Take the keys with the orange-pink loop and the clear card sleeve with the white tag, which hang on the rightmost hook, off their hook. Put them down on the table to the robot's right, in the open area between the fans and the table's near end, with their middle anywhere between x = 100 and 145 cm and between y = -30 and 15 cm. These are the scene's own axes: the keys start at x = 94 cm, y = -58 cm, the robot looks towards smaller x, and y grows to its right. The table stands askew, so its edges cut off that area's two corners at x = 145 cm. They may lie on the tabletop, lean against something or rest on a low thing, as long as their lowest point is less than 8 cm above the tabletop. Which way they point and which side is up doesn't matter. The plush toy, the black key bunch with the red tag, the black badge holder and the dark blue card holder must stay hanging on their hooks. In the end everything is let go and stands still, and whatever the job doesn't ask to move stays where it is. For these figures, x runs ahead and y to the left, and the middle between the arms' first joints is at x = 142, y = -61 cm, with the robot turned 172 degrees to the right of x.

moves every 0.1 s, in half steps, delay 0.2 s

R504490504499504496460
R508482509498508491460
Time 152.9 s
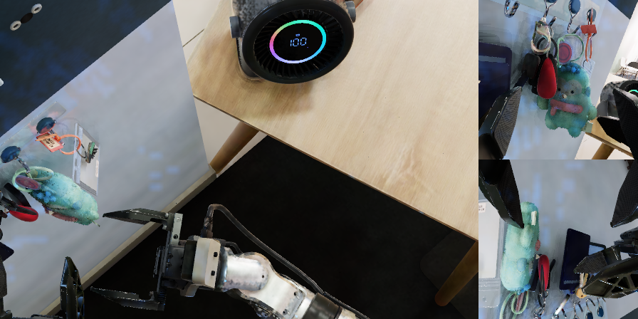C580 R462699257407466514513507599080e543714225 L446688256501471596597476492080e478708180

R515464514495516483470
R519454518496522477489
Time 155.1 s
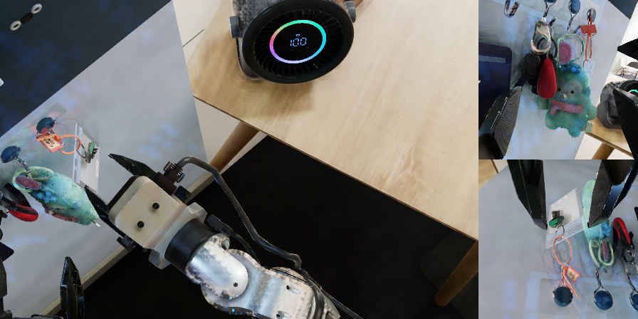C580 R466676277424522561562500578037e520696238 L446688256501471596597476492080e478708180

R501498504
R500496503
R500496503
R501498504
R500498503
R500496503
R500496503
R500498503
R500498503
R500496503
R500496503
R500498503
R500498503
R500496503
R500496503
R500498503
R500498503
R500496503
R500496503
R500498503
R500498503
R488502513500496500500
R476506521500492500500
R466510528501492501500
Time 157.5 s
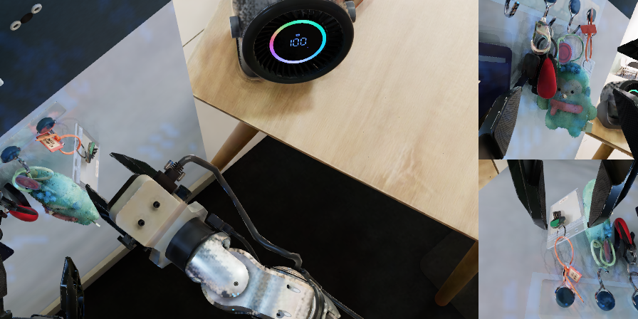C580 R466676277424522561562500578037e521696239 L446688256501471596597476492080e478708180

R462510523500492500500
R471506518
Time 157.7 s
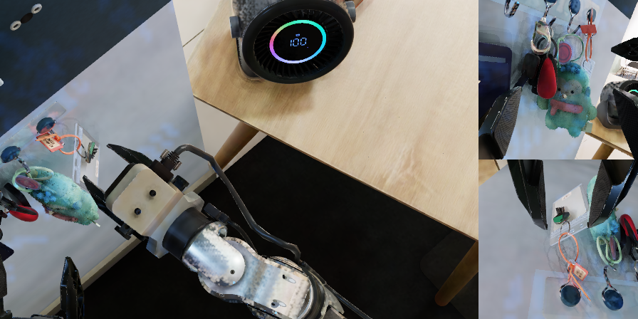C580 R465677280423522560561500579037e522696240 L446688256501471596597476492080e478708180

R478502517
R479498513
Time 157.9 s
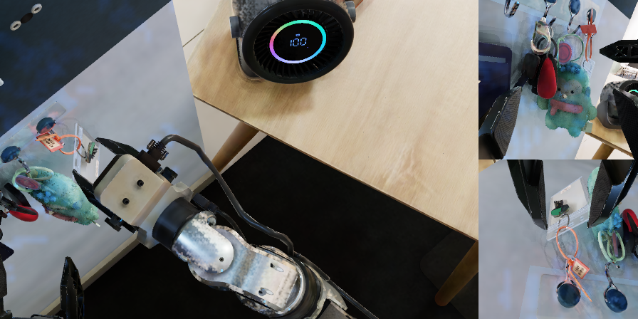C580 R462679282422523558560500580037e522695241 L446688256501471596597476492080e478708180

R481494514
R484494515
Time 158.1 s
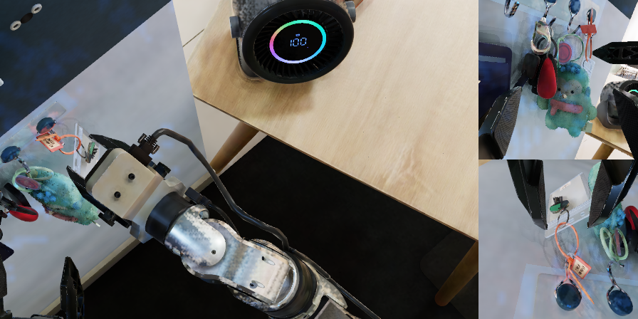C580 R460680282421524557559500581037e522695242 L446688256501471596597476492080e478708180

R489492512
R489492512
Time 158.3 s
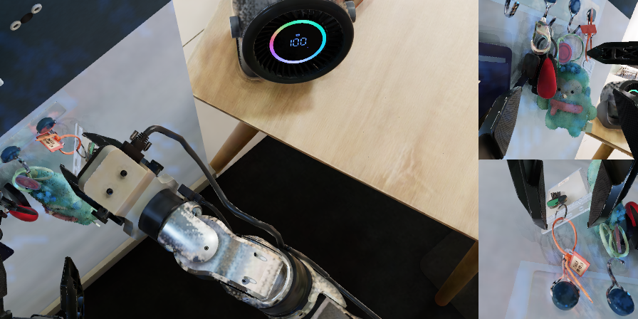C580 R458680283421524557558500581037e522694242 L446688256501471596597476492080e478708180

R488490513
R486490515
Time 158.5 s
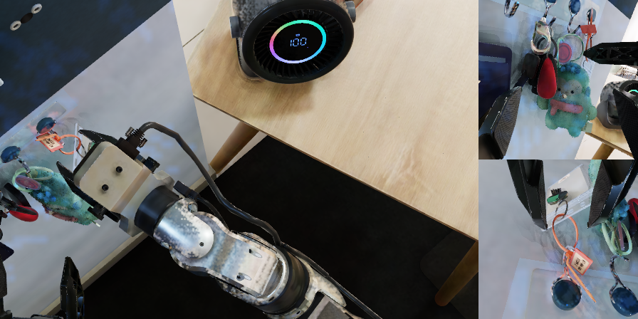C580 R457681284421524557558500581037e522694242 L446688256501471596597476492080e478708180

R491490511
R497492508
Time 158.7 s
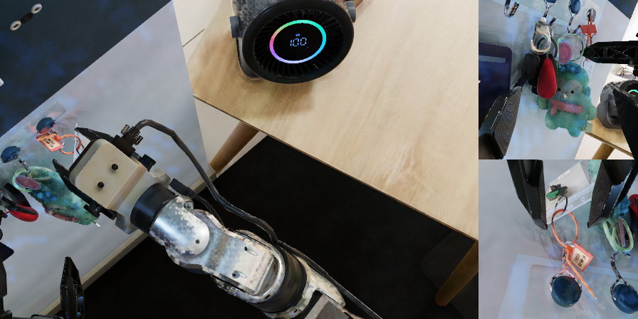C580 R456681285421524556558500581037e522693242 L446688256501471596597476492080e478708180

R501492504
R501492504
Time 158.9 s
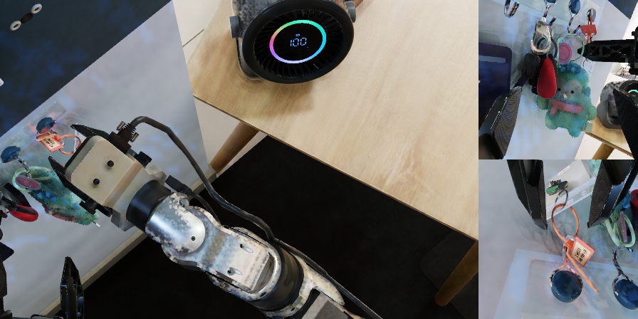C580 R455680285421523557558500581037e521693242 L446688256501471596597476492080e478708180

R501492504
R501492504
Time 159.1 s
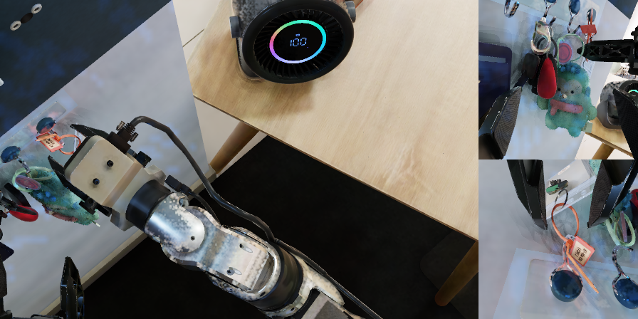C580 R455680285421523557558500581037e521693242 L446688256501471596597476492080e478708180

R501492504
R501492504
R500494503
R501494501
R501496501
R500496500
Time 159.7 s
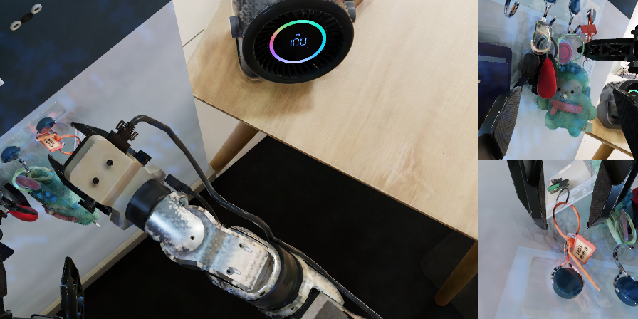C580 R455680285421523557558500581037e521692243 L446688256501471596597476492080e478708180

R500494500
R500496500
R500496500
R500496500
hold
R500496500
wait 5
R501498501501500501464
R501498501501500501464
R500500500500500500478
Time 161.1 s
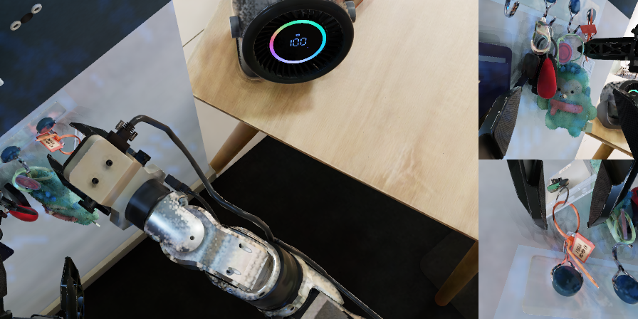C580 R455680286421523557559500581030e521692243 L446688256501471596597476492080e478708180

R500502500500500500478
R500502500500500500478
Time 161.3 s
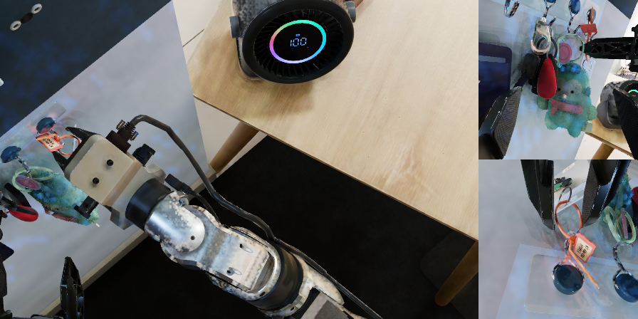C580 R455679286421522557559500581023e521692243 L446688256501471596597476492080e478708180

R502496496
R505492493
R508486491
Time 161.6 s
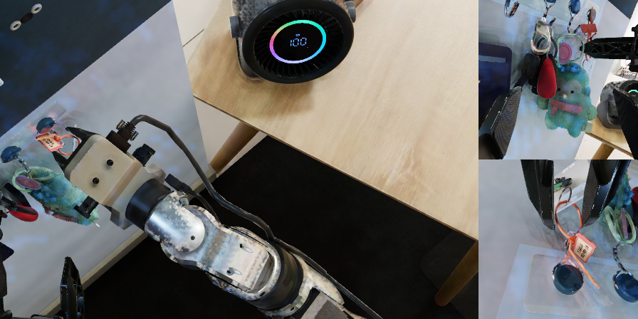C580 R455679286421522557559500581023e521692243 L446688256501471596597476492080e478708180

R508482488
R511476485
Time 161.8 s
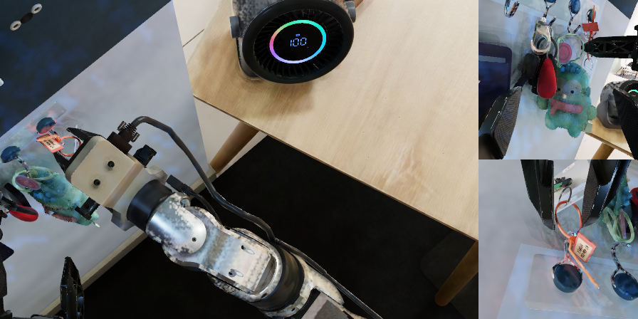C580 R456678285421522558559499581023e521692243 L446688256501471596597476492080e478708180

R514474482
R514476482
